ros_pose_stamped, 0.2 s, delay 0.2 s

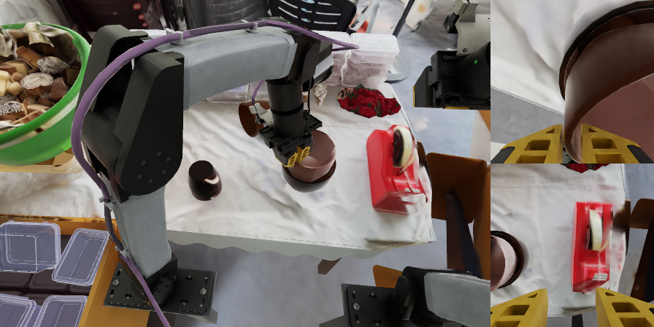R 268 -225 276, 46 0 -89, -1 -100 -1, 29. L 248 -19 126, -15 -18 -97, 58 -81 7, 8. Camera -75 31 570, 57 9 -82, 10 -99 -4
right_pose: {position: {x: 0.2677, y: -0.2251, z: 0.2762}, orientation: {x: -0.971, y: 0.007, z: -0.238, w: 0.001}}
right_gripper: {position: 0.0285}
left_pose: {position: {x: 0.2480, y: -0.0189, z: 0.1255}, orientation: {x: 0.947, y: 0.298, z: -0.099, w: 0.066}}
left_gripper: {position: 0.0078}

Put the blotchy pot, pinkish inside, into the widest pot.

right_pose: {position: {x: 0.2678, y: -0.2251, z: 0.2763}, orientation: {x: -0.971, y: 0.006, z: -0.239, w: 0.001}}
right_gripper: {position: 0.0284}
left_pose: {position: {x: 0.2504, y: -0.0213, z: 0.1059}, orientation: {x: 0.946, y: 0.298, z: -0.105, w: 0.071}}
left_gripper: {position: 0.0305}
